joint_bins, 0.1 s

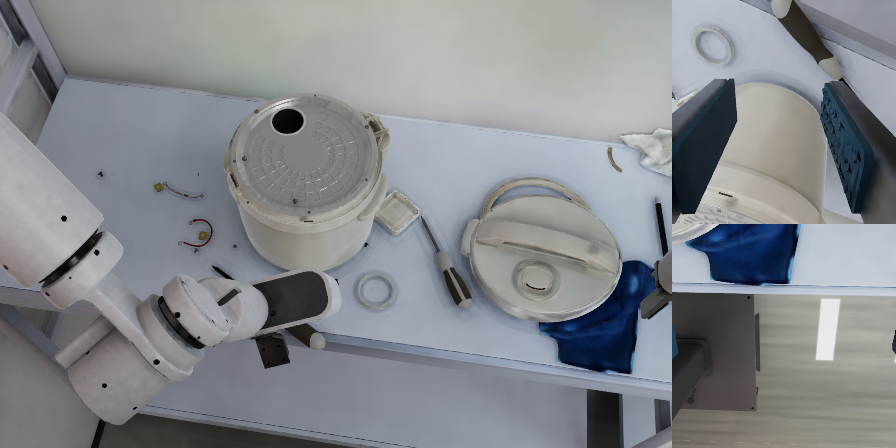R joints -48 58 79 -101 47 131 20, 417 -412 211, 3 2 -100, 3 -100 -2, 94. L joints -37 113 -163 111 87 61 26, 354 50 194, 37 -7 -93, -32 92 -20, 37. Camera 65 -57 983, 46 7 -88, 16 -99 0

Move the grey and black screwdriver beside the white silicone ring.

128 128 128 128 128 128 128 255 136 122 129 123 126 122 131 104
